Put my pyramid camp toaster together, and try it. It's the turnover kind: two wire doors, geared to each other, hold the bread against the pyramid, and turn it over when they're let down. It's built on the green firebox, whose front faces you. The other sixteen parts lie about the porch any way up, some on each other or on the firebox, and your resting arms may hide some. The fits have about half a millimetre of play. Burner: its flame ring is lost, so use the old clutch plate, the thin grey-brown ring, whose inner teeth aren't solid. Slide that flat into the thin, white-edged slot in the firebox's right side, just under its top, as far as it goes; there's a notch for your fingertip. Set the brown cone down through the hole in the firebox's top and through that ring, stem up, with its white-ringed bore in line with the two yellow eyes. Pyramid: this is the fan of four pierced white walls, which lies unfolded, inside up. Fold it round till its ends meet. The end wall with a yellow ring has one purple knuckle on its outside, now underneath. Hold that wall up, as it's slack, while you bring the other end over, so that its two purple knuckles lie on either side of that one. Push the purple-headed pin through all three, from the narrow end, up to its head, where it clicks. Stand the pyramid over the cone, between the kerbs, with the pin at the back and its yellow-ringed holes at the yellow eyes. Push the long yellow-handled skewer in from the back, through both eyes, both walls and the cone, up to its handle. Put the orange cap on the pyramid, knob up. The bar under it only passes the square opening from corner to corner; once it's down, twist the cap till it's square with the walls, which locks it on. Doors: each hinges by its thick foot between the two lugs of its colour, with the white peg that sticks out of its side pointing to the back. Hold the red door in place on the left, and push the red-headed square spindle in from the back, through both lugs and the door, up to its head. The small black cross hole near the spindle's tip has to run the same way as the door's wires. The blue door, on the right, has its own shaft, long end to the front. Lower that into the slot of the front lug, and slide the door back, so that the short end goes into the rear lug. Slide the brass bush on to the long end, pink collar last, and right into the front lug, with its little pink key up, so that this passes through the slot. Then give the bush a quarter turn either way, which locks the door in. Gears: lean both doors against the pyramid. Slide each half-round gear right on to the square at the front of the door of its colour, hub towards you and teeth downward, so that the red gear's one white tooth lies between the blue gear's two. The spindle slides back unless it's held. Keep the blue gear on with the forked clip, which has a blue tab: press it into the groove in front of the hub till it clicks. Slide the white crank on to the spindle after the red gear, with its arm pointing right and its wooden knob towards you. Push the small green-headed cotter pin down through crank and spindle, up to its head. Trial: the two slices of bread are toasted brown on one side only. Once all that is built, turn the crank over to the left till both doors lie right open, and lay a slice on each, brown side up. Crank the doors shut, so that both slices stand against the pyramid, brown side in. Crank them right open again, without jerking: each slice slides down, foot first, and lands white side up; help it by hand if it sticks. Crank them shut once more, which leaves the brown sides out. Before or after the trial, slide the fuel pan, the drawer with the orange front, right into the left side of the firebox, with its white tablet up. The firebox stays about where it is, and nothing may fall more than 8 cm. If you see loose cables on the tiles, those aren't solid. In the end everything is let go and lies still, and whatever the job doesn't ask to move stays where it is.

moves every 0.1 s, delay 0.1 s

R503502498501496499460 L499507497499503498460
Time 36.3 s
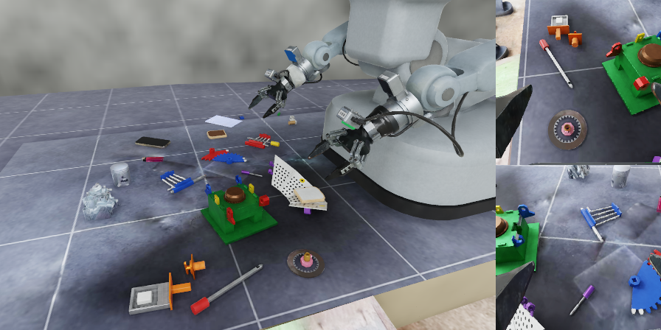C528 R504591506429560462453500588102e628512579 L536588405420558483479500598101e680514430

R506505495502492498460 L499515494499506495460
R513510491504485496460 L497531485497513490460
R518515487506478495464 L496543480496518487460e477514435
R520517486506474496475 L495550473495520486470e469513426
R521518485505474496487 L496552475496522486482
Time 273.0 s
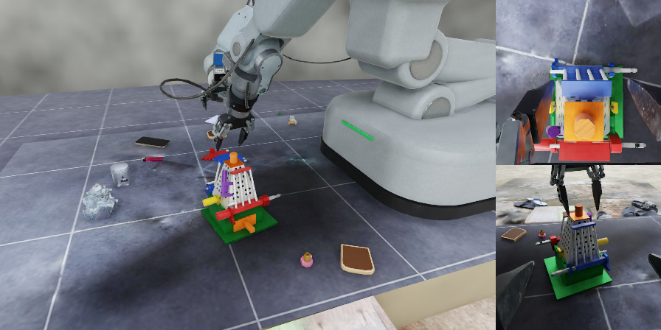C528 R480583491515530406402494482101e519491590 L489594448476590537584499554066e551462368

L552499483497507499500
L555500471497508498469e533492472
L554500470498509498469e536493472
L550500465498508498478
L548500463498508498494
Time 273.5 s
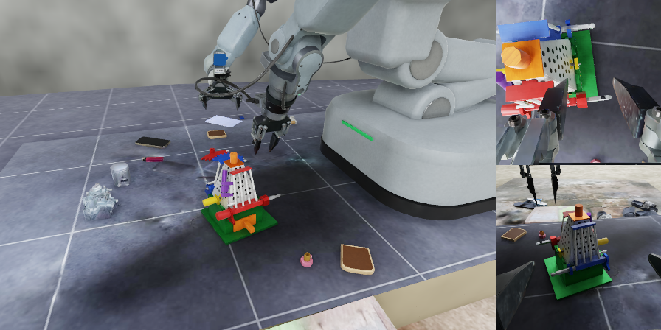C528 R480583491515530406402494482101e519491590 L512593437482592536590501543039e562458359

L544501459498508499500
L543503457498508498500
L539510454498508498500e538496483
L534516453498508499500e535503485
L527527453498506499500
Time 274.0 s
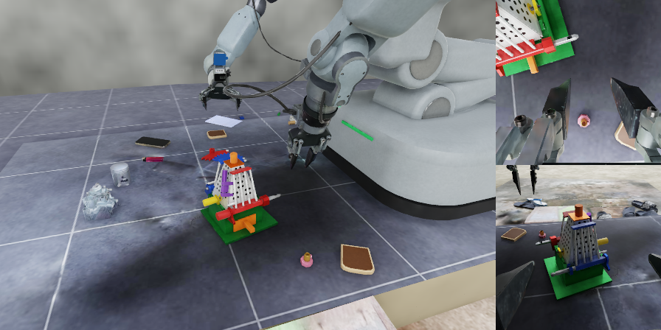C528 R480583491515530406402494482101e519491590 L534596415490593536597501525036e578454351

L524534454498505498500
L515544459498503498500
L509552465498502499500
L501555474e484539506
L496554479e485542508
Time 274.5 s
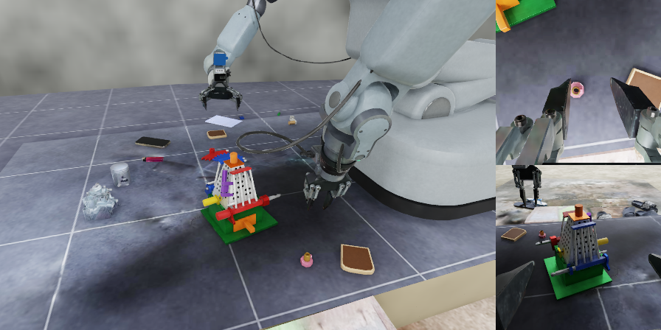C528 R480583491515530406402494482101e519491590 L541617399494593535598500519036e579463350

L493545485
L495537487
L497525490
L499516493
L499508495
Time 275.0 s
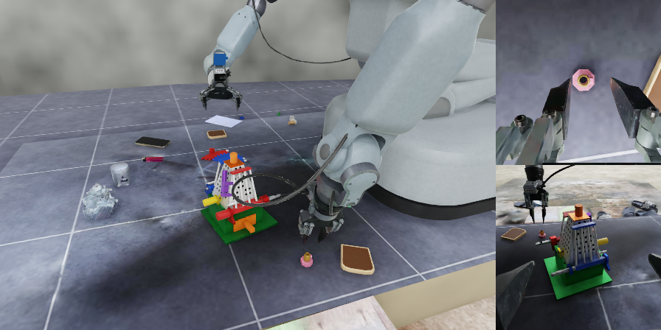C528 R480583491515530406402494482101e519491590 L539633394494594535598500519036e573476354

L499503498
hold
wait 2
L500509498
L500516497
L501517497
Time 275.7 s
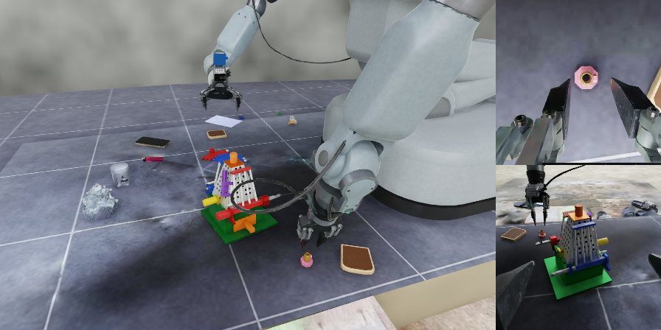C528 R480583491515530406402494482101e519491590 L538635394493594535598500519036e572478355

L500514496499500499500
L500508497
L499506499
L501507501
L500508503
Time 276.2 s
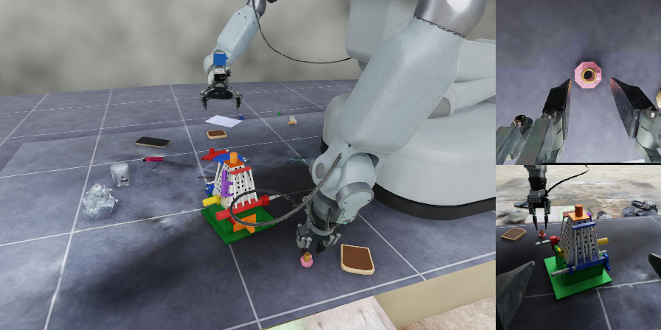C528 R480583491515530406402494482101e519491590 L538641394494594534598499519036e570483357

L500505501
L500505501
L500507501
L500506502
L500503500500500500465
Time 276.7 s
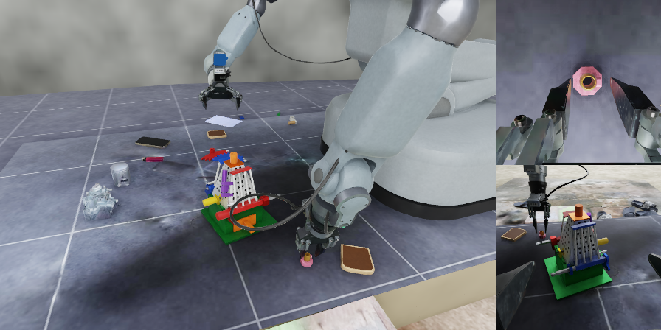C528 R480583491515530406402494482101e519491590 L538644395495594534598499519036e569486358

L500501499500500500465
L500500499500500500476
L500500500500500500483
L500500500500500500483
L500500500500500500483
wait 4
R509507494501501500460
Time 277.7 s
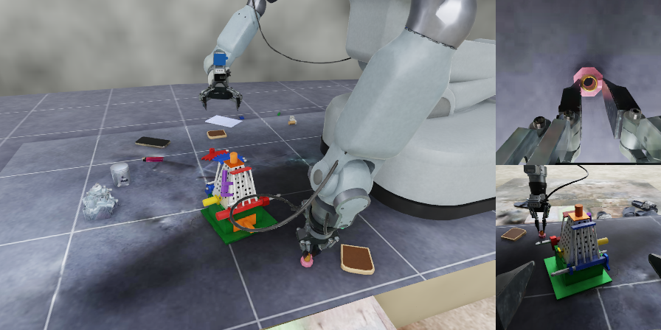C528 R480583491515530406402494482101e519492590 L538644395494594534598499519019e569486358

R517514488501501499460
R535524477500500498460
R543531471500500499472e509523496
R550533467500499498484e512527495
R546531467500500498493
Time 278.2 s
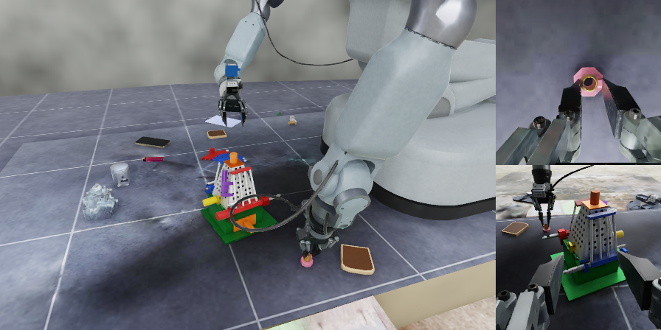C528 R495596482514532406402495484046e521498588 L538644395494594534598499519019e569486358

R544530467
R546532468500500498500
R548534469
R547533469500501498500e516532486
R544532470e519533486
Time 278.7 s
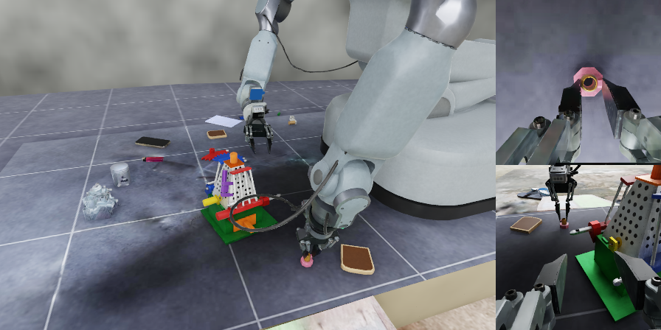C528 R517612466514532406401496484045e526511582 L538644395494594534598499519019e569486358

R542531472501501498500
R533526476
R527522481
R518517489
R512512494e512512496
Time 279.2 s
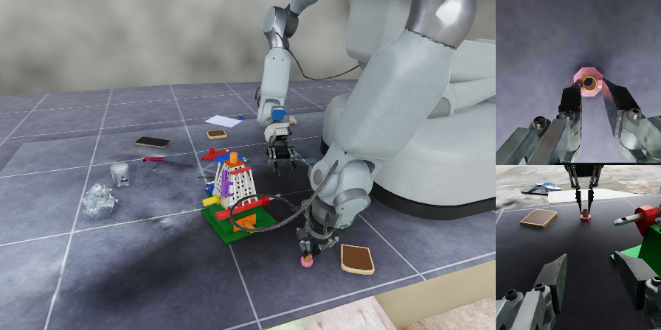C528 R533624455514533407401498484045e532523575 L538644395494594534598499519019e569485358

R504506498e512507501 L500494500
R501502499 L500487500
L500477503502495500490
L501471508504491499490
L501473517509485498490
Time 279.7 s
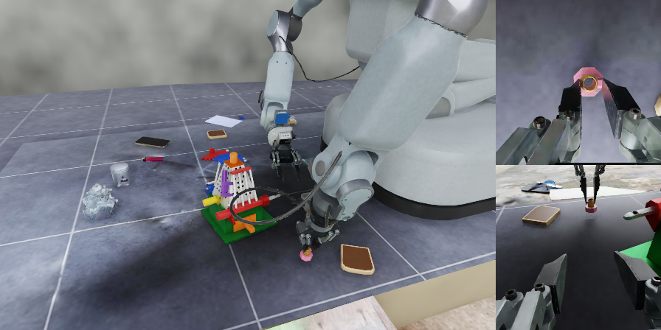C528 R534626455514533407401498485045e535526575 L538636396493593536597498526019e573482355

Re508503503 L498476525512480498490
Re509503503 L499482526514477496490
L501486529516476495490e529510491
L501490529517477494490e527515494
L501492529518477493490
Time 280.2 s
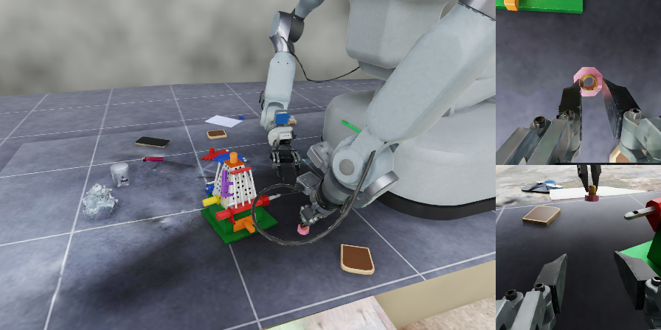C528 R534626455514533407401498485045e537527575 L536627409480582553578480560019e584482351

L499495528518478493490
Re508503503 L500499525517478492490
Re509503503 L501501525518479490490
L502501526519481490490
L500503526520482490490
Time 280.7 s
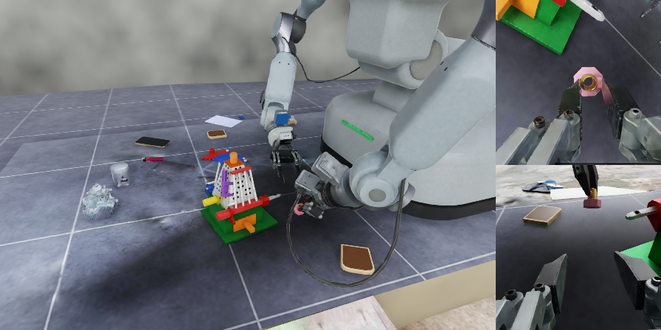C528 R534626455514533407401498485045e539527576 L534624424467565569545447572019e590492352

L501504527521483489490e511531511
L501506525521484488490e511533513
Re507502502 L500506525521484487490
Re509503502 L500506523519486488490
L501506521518488489490
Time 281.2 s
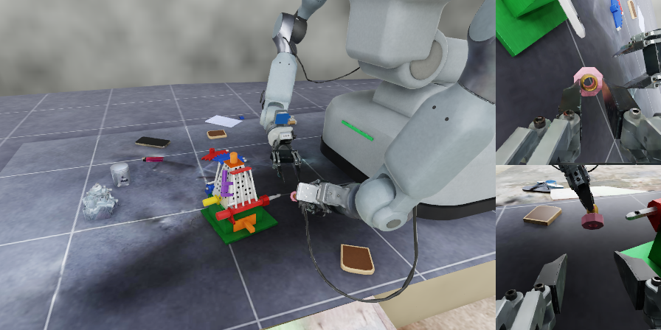C528 R534626455514533407401498484045e540528576 L533625438456544579512416553019e593507359

L502505516515492491490
L502505512512494493490
L499504506507496495490
L501503504504498497490
Re506502502
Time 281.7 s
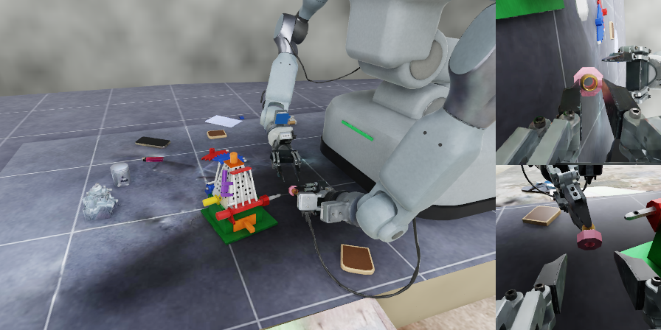C528 R534626455514533407401498485045e542528576 L533626444452533581497407536019e593515364

Re506502502
hold
hold
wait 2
R500502493
R499503487
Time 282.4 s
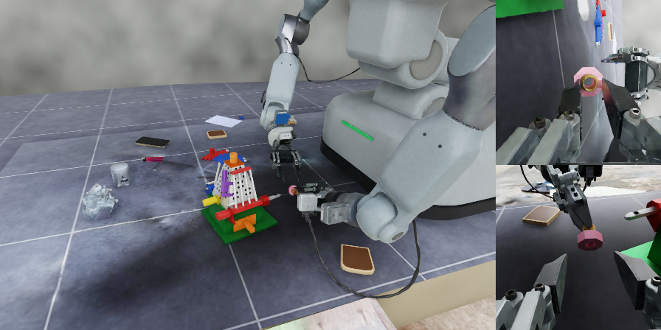C528 R534626454514533407401498485045e543529576 L533626444452533581497407536019e594516365

R499502485498500500500
R498502491
R499503494
R499502494
R499501492e506505496
